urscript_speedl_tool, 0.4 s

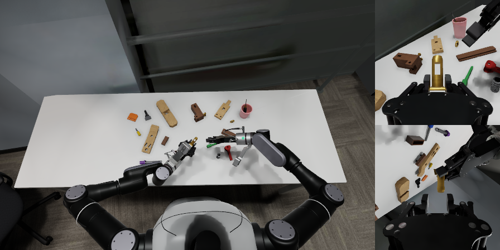R 89 979 383, -92 36 12, -37 -77 -52, 27. L 2 1011 377, 55 37 75, 75 17 -64, 21. Camera 1159, -2 90 43, 100 2 0

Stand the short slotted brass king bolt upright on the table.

speedl(in_tool([-0.006, 0.008, 0.044, -0.07, 0.00, -0.09]), a=5) # right
rq_move(151) # right
speedl(in_tool([0.005, -0.001, -0.003, -0.01, 0.10, 0.03]), a=5) # left
rq_move(255) # left
